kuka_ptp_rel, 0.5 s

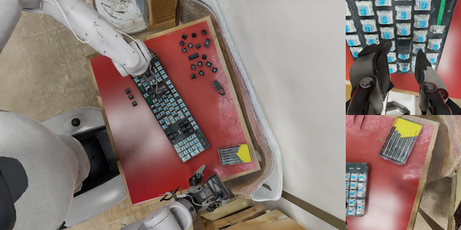R joints -89 -78 92 -126 -77 -3 64, 453 -243 177, 79 12 -60, 16 -99 2, 121. L joints 12 -44 10 -100 33 -21 -63, 376 211 53, 7 1 -100, -99 -13 -7, 23. Camera 383 -48 1068, 3 7 -100, 92 -40 0

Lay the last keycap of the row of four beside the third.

L: PTP_REL {A1 1.50, A2 -0.92, A3 0.31, A4 1.83, A5 1.66, A6 -0.02, A7 1.57}
L: GRIP(22.7)
